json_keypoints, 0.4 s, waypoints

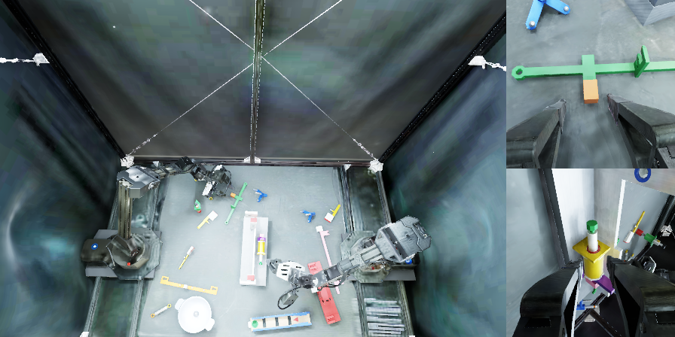R -37 -75 86, 34 67 -66, -2 71 70, 21. L 274 100 20, -30 -74 -60, -93 38 -1, 38. Camera -219 19 1244, 45 -2 -89, 1 -100 2
{"right": {"points": [-77.9, -155.0, 165.3, -36.0, -89.5, 71.6, -37.0, -60.3, 100.6]}, "left": {"points": [309.6, 189.0, 91.9, 246.9, 111.2, 19.5, 300.6, 89.1, 19.9]}}

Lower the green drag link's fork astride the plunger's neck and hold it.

{"right": {"points": [-77.9, -155.0, 165.3, -36.0, -89.6, 71.5, -36.9, -60.4, 100.5]}, "left": {"points": [304.9, 180.9, 83.7, 240.7, 104.2, 11.3, 294.3, 81.5, 11.2]}}
